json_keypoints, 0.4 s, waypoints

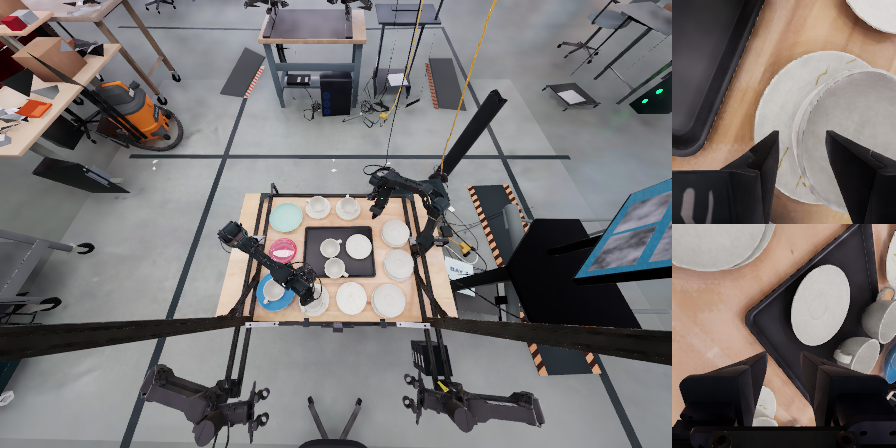R 160 -204 129, -49 27 -83, -71 43 56, 30. L -212 138 75, -11 -35 -93, -89 -38 25, 31. Camera -301 4 1055, 41 0 -91, 0 -100 0
{"right": {"points": [218.7, -236.7, 228.5, 178.3, -214.9, 114.8, 142.5, -193.5, 142.7]}, "left": {"points": [-198.9, 179.1, 186.9, -235.2, 127.7, 81.6, -189.5, 147.4, 68.7]}}

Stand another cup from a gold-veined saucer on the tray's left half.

{"right": {"points": [218.4, -235.7, 228.6, 178.0, -214.3, 114.8, 142.2, -192.7, 142.8]}, "left": {"points": [-202.7, 178.1, 171.8, -232.8, 129.3, 64.7, -199.0, 144.0, 55.3]}}
